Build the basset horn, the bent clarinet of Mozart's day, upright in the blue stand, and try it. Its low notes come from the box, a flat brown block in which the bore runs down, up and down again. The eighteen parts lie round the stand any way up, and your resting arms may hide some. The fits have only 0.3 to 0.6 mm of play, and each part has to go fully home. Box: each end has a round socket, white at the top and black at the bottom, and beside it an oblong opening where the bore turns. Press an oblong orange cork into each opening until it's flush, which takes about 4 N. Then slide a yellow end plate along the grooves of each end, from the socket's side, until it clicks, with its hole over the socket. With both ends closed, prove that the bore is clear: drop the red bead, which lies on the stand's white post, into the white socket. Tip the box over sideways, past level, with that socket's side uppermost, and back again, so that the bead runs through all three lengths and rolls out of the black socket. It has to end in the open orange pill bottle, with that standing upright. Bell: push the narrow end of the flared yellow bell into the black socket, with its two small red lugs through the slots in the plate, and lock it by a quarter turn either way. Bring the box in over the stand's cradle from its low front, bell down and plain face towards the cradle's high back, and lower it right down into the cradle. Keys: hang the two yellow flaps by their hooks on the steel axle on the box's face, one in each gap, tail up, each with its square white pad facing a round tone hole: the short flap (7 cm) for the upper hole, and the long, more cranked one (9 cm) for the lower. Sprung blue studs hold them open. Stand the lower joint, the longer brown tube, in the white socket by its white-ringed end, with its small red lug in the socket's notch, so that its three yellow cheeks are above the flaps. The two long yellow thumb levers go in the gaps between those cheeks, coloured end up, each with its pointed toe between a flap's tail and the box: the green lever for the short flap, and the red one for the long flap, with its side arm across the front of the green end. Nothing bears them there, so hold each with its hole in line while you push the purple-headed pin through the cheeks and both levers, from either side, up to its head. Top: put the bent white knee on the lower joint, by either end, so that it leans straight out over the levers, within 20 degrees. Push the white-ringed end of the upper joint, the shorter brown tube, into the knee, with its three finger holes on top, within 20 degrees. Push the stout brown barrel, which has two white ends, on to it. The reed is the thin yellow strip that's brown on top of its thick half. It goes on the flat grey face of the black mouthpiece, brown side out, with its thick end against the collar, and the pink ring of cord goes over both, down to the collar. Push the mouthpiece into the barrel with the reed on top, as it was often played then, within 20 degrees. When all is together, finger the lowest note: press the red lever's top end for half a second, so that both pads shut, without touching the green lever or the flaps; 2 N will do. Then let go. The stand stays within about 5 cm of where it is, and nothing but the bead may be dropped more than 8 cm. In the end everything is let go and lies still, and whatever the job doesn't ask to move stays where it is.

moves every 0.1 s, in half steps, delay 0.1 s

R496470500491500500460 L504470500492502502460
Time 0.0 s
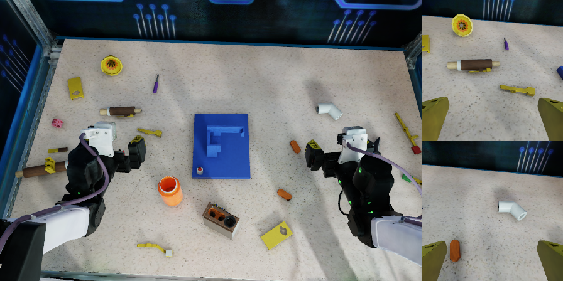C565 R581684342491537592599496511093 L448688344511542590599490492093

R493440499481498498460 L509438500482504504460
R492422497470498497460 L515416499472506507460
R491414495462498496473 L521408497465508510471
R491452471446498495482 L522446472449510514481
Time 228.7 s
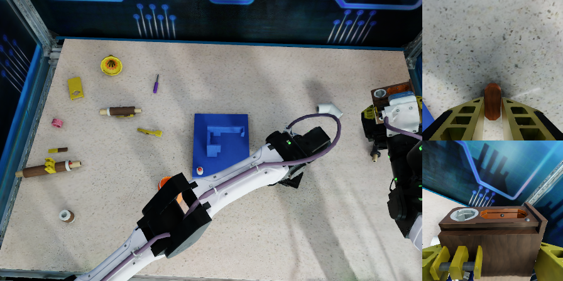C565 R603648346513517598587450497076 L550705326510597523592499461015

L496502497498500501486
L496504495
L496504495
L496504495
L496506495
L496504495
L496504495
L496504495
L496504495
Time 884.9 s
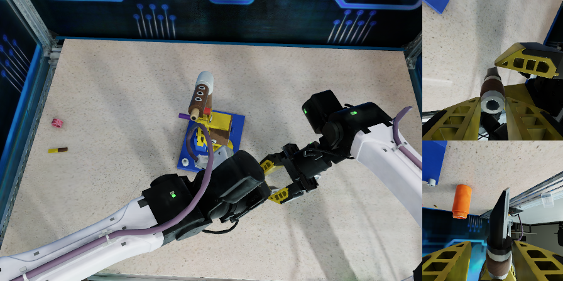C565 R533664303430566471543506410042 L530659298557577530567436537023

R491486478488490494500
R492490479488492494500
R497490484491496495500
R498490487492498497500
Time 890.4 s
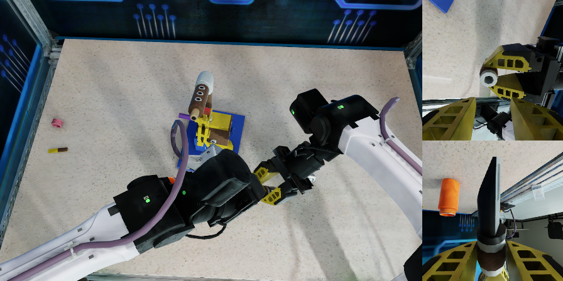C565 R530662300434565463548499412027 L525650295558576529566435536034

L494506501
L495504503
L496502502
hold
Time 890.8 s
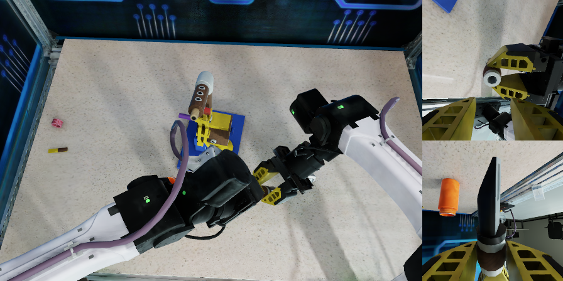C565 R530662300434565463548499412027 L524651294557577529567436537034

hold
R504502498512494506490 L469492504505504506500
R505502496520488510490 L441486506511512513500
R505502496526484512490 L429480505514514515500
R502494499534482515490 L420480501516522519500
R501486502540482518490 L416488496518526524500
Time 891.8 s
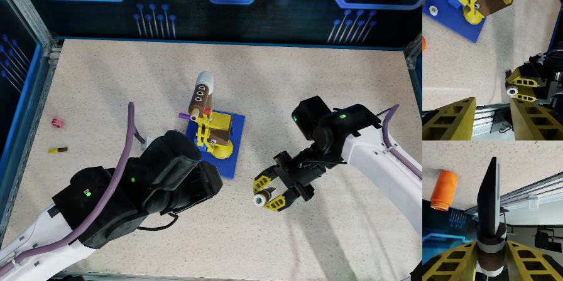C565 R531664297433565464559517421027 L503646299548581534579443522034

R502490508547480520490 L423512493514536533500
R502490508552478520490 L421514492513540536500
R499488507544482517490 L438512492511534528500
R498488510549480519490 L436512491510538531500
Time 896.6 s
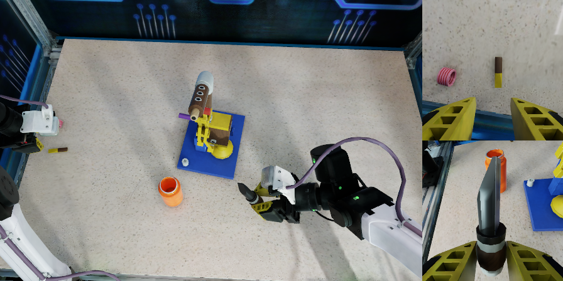C565 R530680301415552507514509599028 L396693342522597506512504401034

R491470542583484507490 L512508492496502495500
R491474542580484506490 L507498492
R491476542580486506490 L505496493
R492474544580486506490 L503494496
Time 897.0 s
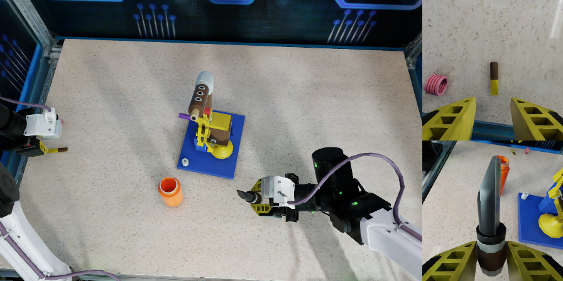C565 R529680303413548512504482598028 L397696341524597504512501401034

R492478544580486504490 L503494496
R491480542579488502490 L503494496
R490480540579488502490 L501494497
R493480541580488504490 L500494500
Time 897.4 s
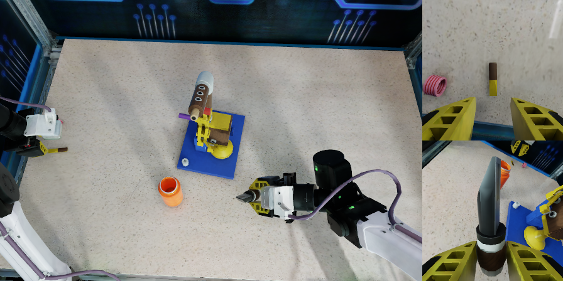C565 R528681305411543516495456590028 L398696341525597503511501401034

R494480543579490502490 L500494500
R493478541581490503490 L498494501
R492474539581492503490 L498494501
R495474540581492503490 L498494501
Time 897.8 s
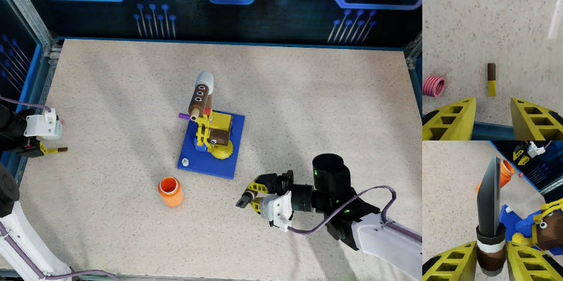C565 R528683307410539519487434574028 L398696340525597503511500401034

R495474540580494501490 L499494503
R495474540580494501490 L499494503
R496474538580494501490 L498494501
R496474538580496501490 L498494501
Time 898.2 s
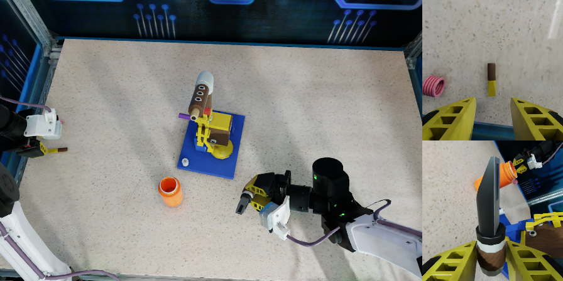C565 R527685308409534522482417553028 L398696340525597503511500401034

R498470532566498504490 L498496501
R499464529551502504490 L499496503
R500460529538506506490 L498496501
R500464527529506506490 L498496501
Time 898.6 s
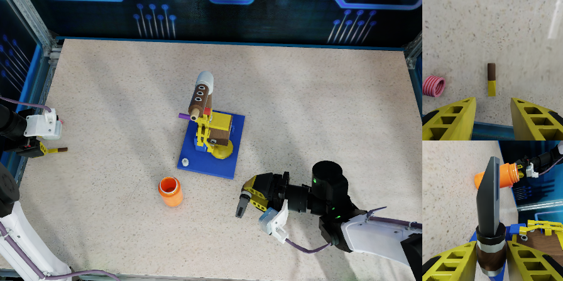C565 R526685310408530524479409535028 L398696340525597503511500401034

R501468524524506504490 L498496501
R502472523522508505490 L499496503
R501474520520506504490 L498496501
R502478517515506504490 L498496501
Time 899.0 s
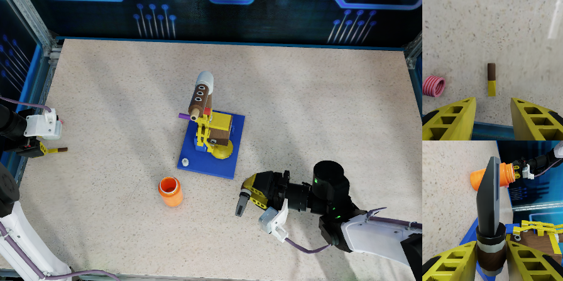C565 R526684311408528526480406529028 L398696340525597503511500401034

R502484513510504502490 L498496501
R502488508505504502490
R501492506
R501494502
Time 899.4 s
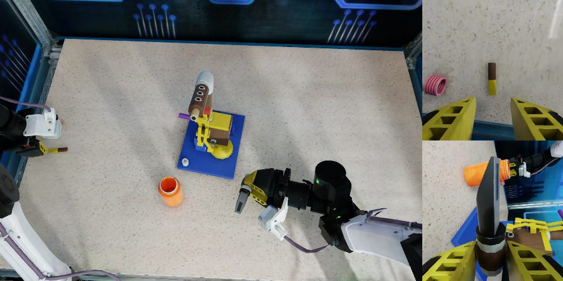C565 R526682312408526529481405525028 L398695341525597503511501401034

hold
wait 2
L505512502
L512524503
L515536504
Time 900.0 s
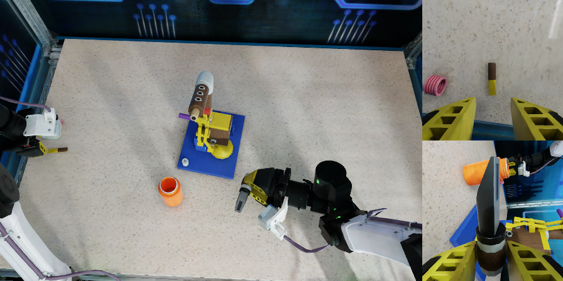C565 R526682313408525530482405524028 L398695340525597503511500401034

L516540510500498500500
L510530515
L506530517504496503500
L505534511
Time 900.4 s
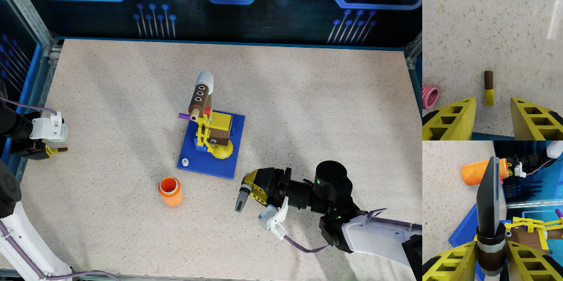C565 R526681313408525530482405524028 L400699340525597502511499401034

L506532508
L505530511
L503530512
L504530509
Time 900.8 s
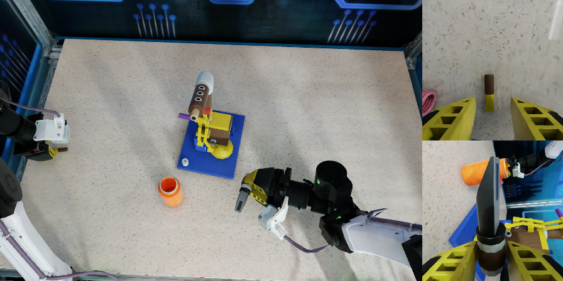C565 R526681313408525530482405525028 L401701340525597503512500401034

L506532508
L506534508
L504530509
L503528507
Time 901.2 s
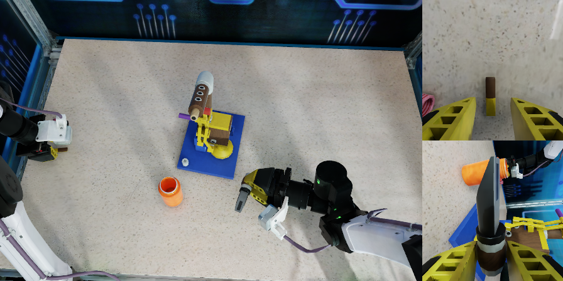C565 R526681313408525530482405525028 L401703341524597503512501401034

L503526505
L504526505
L504526503
L504524503
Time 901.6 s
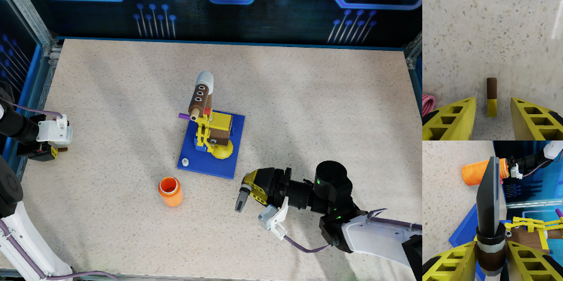C565 R526681313408525530482405525028 L401703341524597504512501401034

L504522503
L503520501
L502518499
L501516497
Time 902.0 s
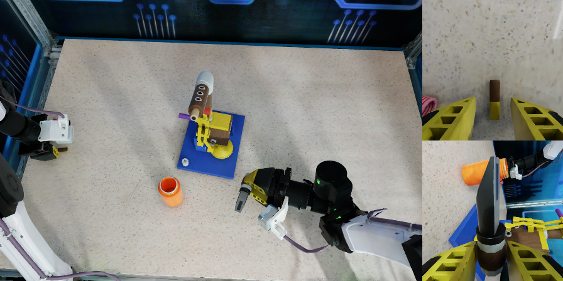C565 R526681313408525530482405525028 L401704342524597505512502401034

L501514497
L501506497
hold
hold
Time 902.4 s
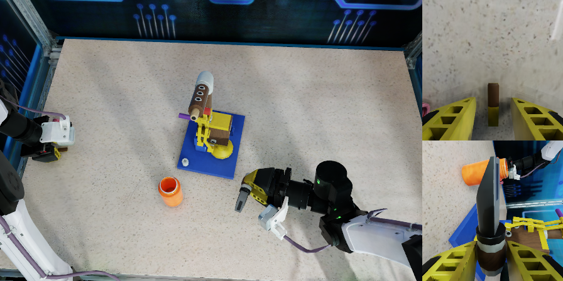C565 R526681313408525530482405525028 L402706341524597504513500401034

hold
L500500500500500500466
L500500500500500500466
L500500500500500500486
L500500500500500500491
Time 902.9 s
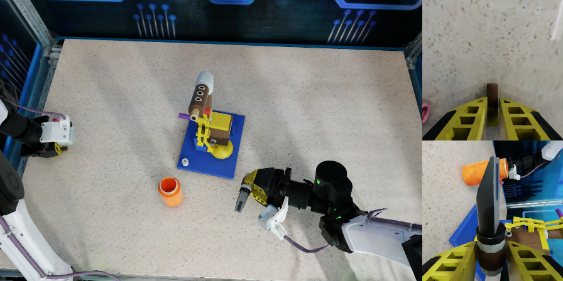C565 R526681313408525530482405525028 L402706342524597504513501401010

L500500500500500500491
L500500500500500500491
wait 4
L499462498
L498424496
L528392484496492502491
L554366474495486504491
L582354454495480507491
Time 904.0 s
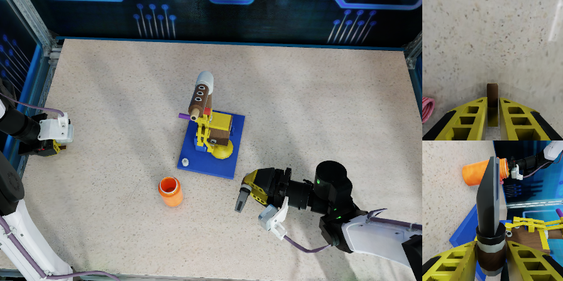C565 R526681313408525530482405525028 L403701341525597502514498401010

L565380460496484506491
L566396444492480506491
L567412428486474507491
L578408409484470508491
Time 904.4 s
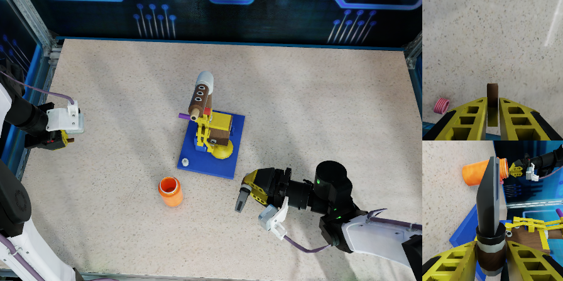C565 R526681313408525530482405525028 L415685337522597503520498402010

L579404411488472508491
L568410416493472508491
L554428419491472509491
L533452435493478508491
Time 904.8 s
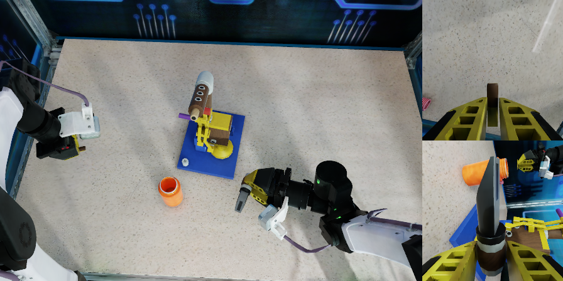C565 R526681313408525530482405525028 L428674327519598500531494405010

L536456436493478508491
L541456434494478510491
L550448425496478511491
L537452438498482510491
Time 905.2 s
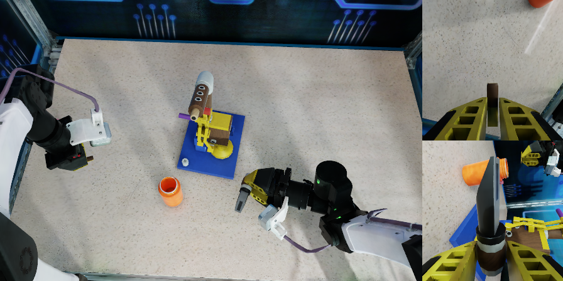C565 R526681313408525530482405525028 L435670319517599497539490409010

L536456436498480510491
L539464434496476511491
L552466424496476511491
L537466438500480509491
